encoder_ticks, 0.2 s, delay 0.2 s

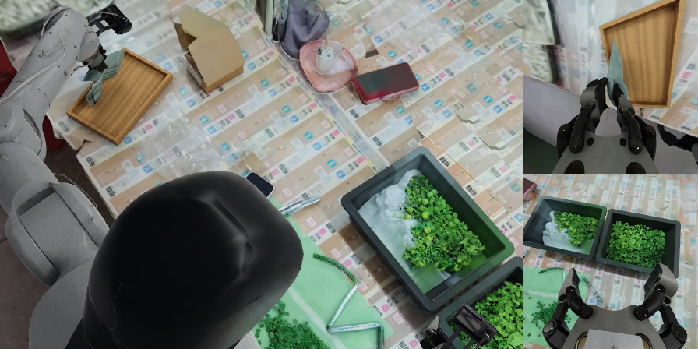R joints -89 -78 94 -127 -77 -3 65, 454 -259 239, 81 8 -58, 12 -99 3, 121. L joints 80 -25 -91 -51 46 -26 -51, 308 775 129, 23 31 -92, 8 -95 -30, 8. Camera 13 -204 1451, 28 33 -90, 77 -64 0
1030,1159,3114,598,1169,2018,2782,121,2958,1758,1012,1468,2576,1756,1466,8

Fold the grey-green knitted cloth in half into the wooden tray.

1030,1159,3114,598,1169,2018,2782,121,2935,1723,1039,1423,2578,1795,1406,0
